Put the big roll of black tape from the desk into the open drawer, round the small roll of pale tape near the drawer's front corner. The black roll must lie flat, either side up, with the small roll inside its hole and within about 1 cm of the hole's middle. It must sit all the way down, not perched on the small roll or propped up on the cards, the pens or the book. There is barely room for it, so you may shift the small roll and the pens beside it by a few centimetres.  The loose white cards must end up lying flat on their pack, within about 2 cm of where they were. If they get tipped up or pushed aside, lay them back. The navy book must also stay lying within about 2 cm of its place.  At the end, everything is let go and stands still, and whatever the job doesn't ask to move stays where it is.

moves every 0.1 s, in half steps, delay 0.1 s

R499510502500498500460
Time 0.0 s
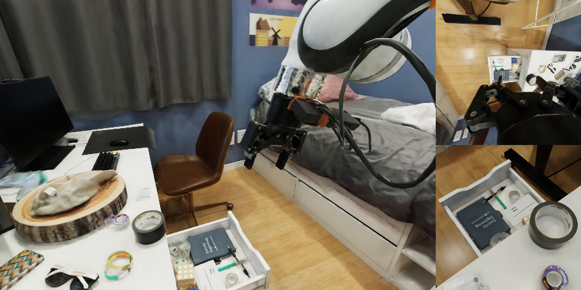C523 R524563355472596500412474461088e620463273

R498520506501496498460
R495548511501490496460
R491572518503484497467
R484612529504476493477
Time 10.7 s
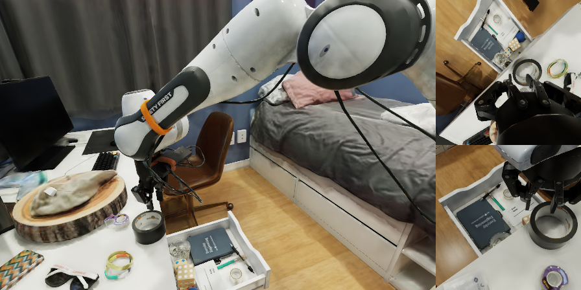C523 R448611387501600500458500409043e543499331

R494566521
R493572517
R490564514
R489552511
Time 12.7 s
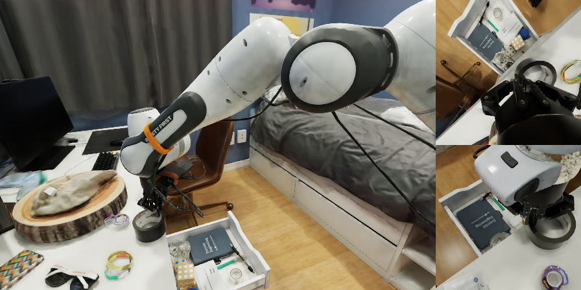C523 R447620390499600501459500409013e542503334

R605428490499490498490
R638444489497486497490
R674468486499480498490
R699484485499476498490
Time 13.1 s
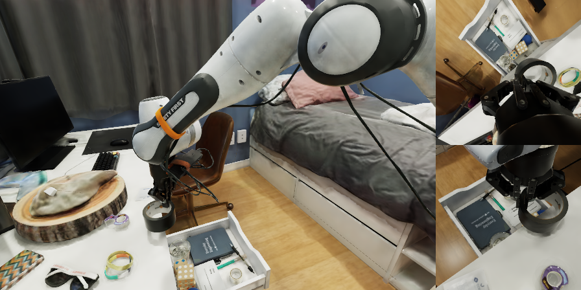C523 R460615394500600501465501406013e549494334

R709508482498474499490
R708526477498472499490
R690554474498470499490
R670578473498470499490
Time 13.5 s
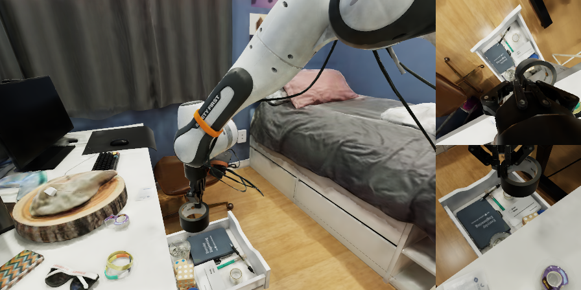C523 R491624396501600500481500402013e558486337

R636606474499470502490
R610628477499470502490
R578646482499472502490
R555660488500474500490
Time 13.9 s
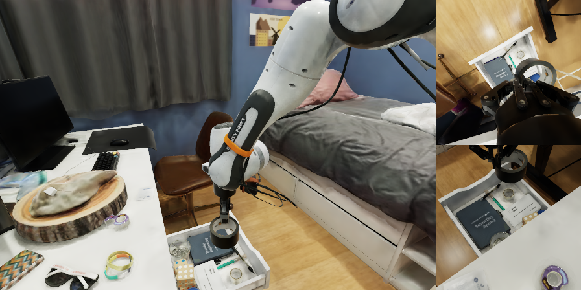C523 R507641394500600500494500400013e560489342

R533648493500480500490
R519630499500482500490
R505590505499488502490
R499556512499492502490
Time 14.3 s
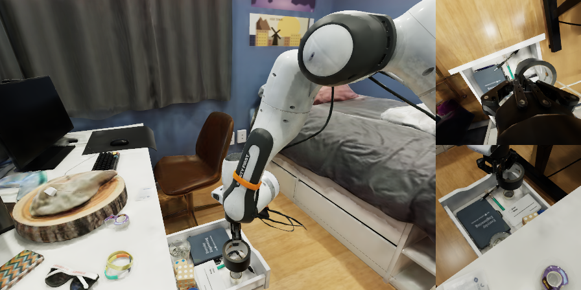C523 R513664392501600500505500400013e556501350

R494522513
R494500513
R495488511
R496484507
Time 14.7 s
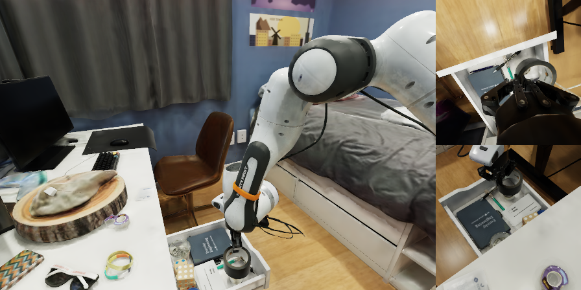C523 R512669393500600500507500400013e554507352

R499484504
R501486502
R504488499
R505488497
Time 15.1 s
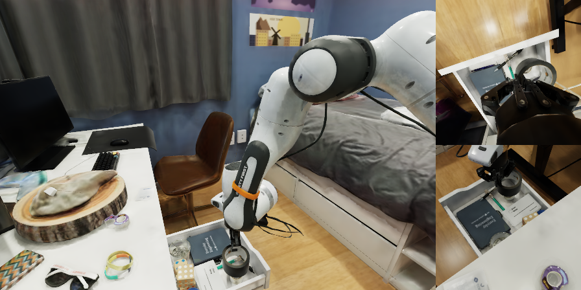C523 R512668394500600500507500400013e555507353

R505490497
R506492493
R507494491
R507496491
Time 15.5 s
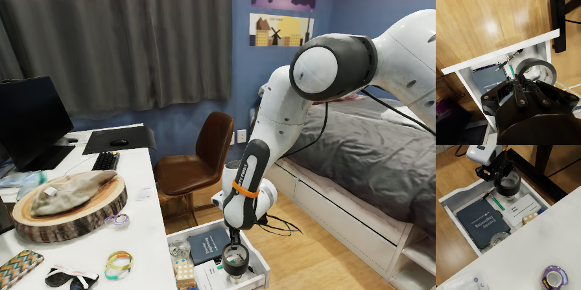C523 R511667394500600500507500400013e555506353

R506498493
R503498497
hold
hold
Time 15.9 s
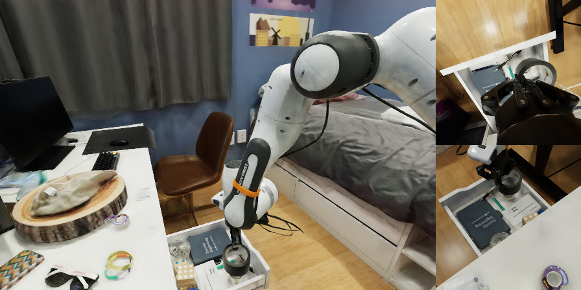C523 R512667393500600500507500400013e555506352

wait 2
R496512505
R493522509
R493542509
R493564510
R492582512
R490596514
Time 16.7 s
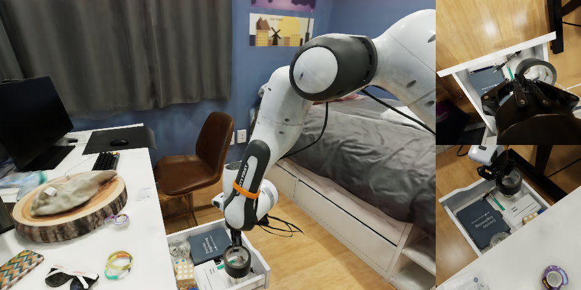C523 R513670392501600498507498400013e554509353

R490592514
R490586514
R492574512505500504490
R492564512507500504490
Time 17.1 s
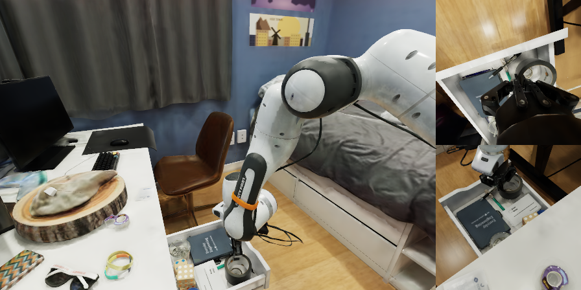C523 R514680391502600497507497400013e553516355

R492548514507500504490
R492536514505500504490
R492528514505500504490
R492524514
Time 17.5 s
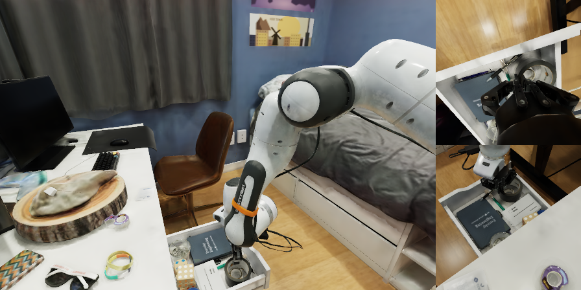C523 R513683391501600498507498400013e552520356

R492522514
R492522514
R494522513
R497516510
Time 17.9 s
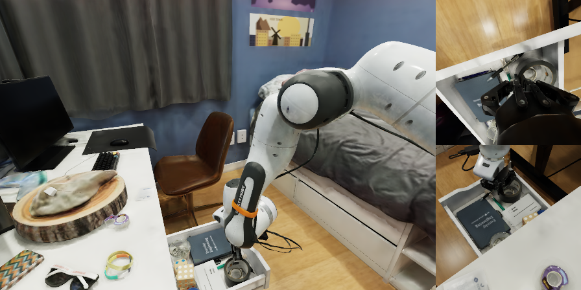C523 R513684392500600499507499400013e552521356

R500510506
R499502504
hold
hold
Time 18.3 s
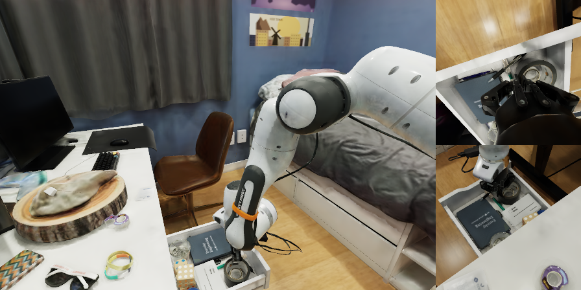C523 R512686393500600500507500400013e551523356

hold
hold
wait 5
R501498496501500498515
R501496496501500498515
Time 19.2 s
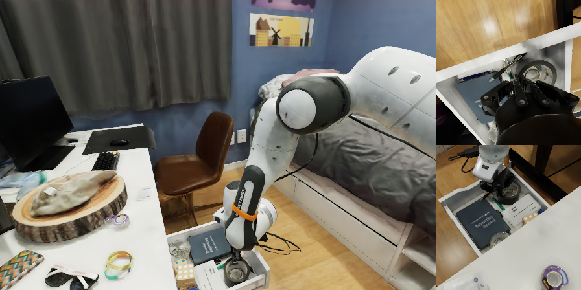C523 R512686394500600500507500400012e551523356

R501496496500500500515
R502494499500500500506
R505486497
R508478494
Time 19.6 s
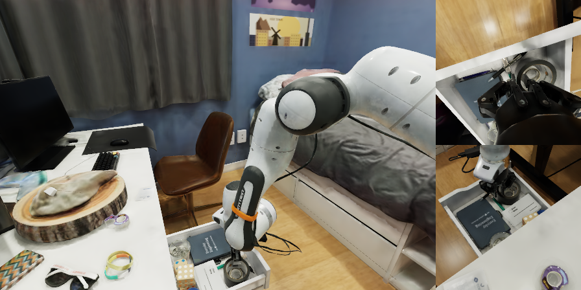C523 R512686393500600500507500400027e551522356

R508454492
R511430491
R511394491498500499540
R511366489498500499540
R514360487497500497540
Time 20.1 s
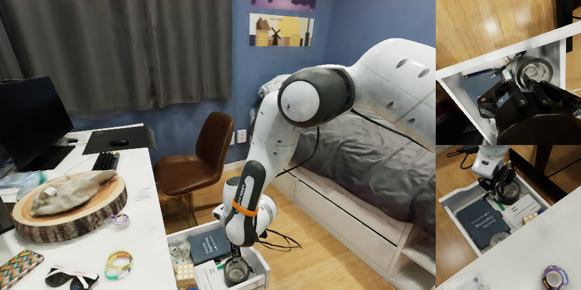C523 R511675395499600502507502400043e553513354

R520364481495500496540
R521390477495500496540
R522418475495500496532
R522448475495500496523
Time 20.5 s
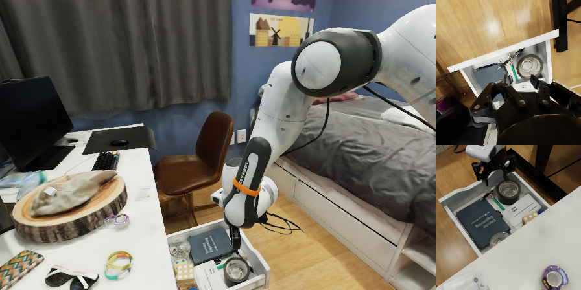C523 R511662395499600503506503400074e555504351

R519470476495500496514
R516480480495500496505
R513484483495500496500
R511484484494500498500
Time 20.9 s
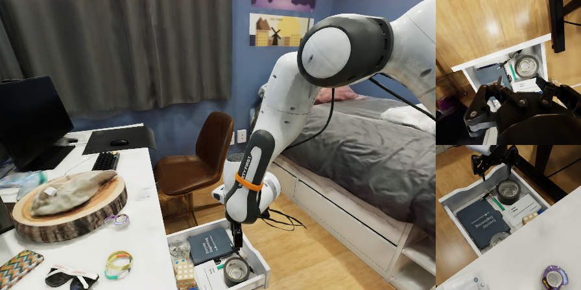C523 R512660394499600502506502400088e557500350

R510484486
R508484488
R505486491
R504490495
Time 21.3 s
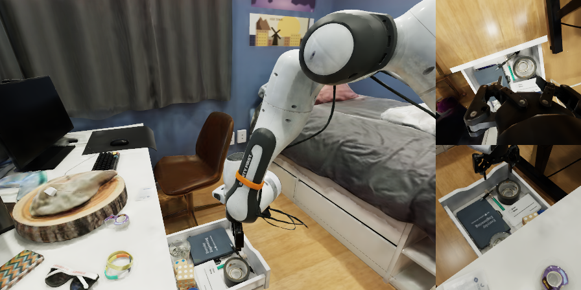C523 R513659392500600501506501400088e557499349

R502496499
hold
R499504502
R499506502
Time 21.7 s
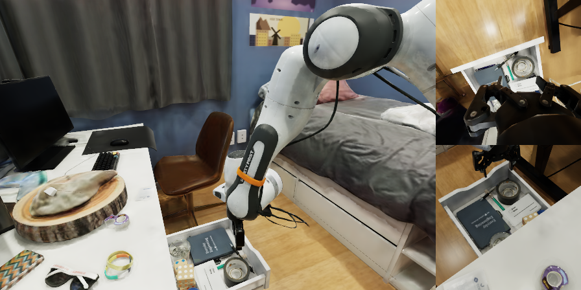C523 R514658392500600500505500400088e558497350

R498504501
R498504501
R498504501
R499504502
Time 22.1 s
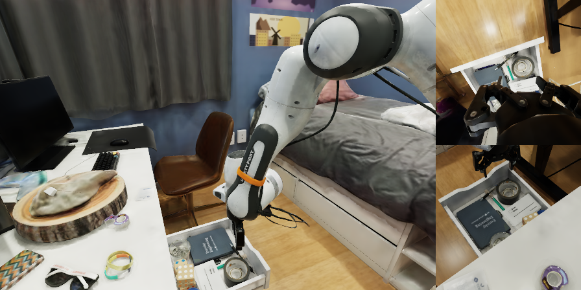C523 R514658392500600500506500400088e558498350

R499504502
R499504502
R499504502
R499504502
R499504502
R499504504
R497504503
R497502503
R496502505
R496502505
R496502505
R497502503
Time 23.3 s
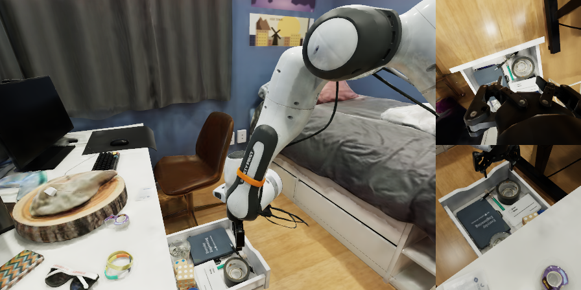C523 R514658392500600500506500400088e558498350

done
